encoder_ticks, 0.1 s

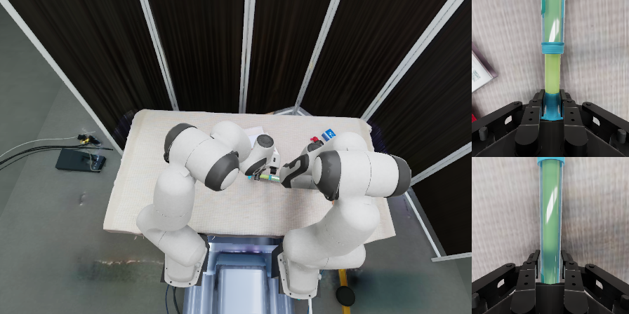R joints -1 9 1 -161 0 170 52, 365 -247 33, 0 0 -100, -99 12 0, 25. L joints -31 21 -6 -139 6 160 9, 388 -49 31, 0 0 -100, -99 11 0, 19. Camera -145 36 1195, 47 3 -88, 9 -100 2
2040,2150,2059,215,2044,3979,2642,25,1694,2288,1981,470,2122,3865,2150,19

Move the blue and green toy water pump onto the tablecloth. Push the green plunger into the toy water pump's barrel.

2043,2147,2061,214,2044,3978,2645,0,1694,2289,1978,470,2118,3866,2148,0
